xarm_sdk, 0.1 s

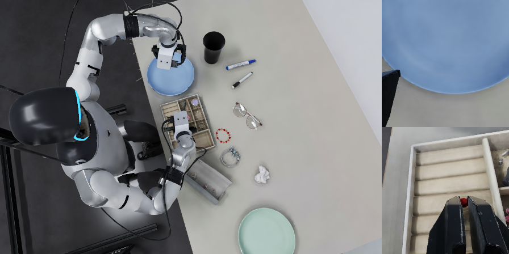R 256 65 34, -6 83 -56, 99 -2 -13, 5. L 290 268 113, -1 1 -100, -91 41 1, 83. Camera 241 -213 913, 7 25 -97, 97 -26 0
right.set_servo_cartesian([255.9, 65.4, 34.5, -167.1, -55.3, 78.5])
right.set_gripper_position(53)
left.set_servo_cartesian([289.7, 268.2, 112.7, 179.3, 0.0, -114.1])
left.set_gripper_position(847)

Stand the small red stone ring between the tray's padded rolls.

right.set_servo_cartesian([256.7, 68.1, 40.1, -167.6, -56.3, 79.5])
right.set_gripper_position(0)
left.set_servo_cartesian([289.7, 268.3, 112.7, 179.3, 0.1, -114.1])
left.set_gripper_position(850)
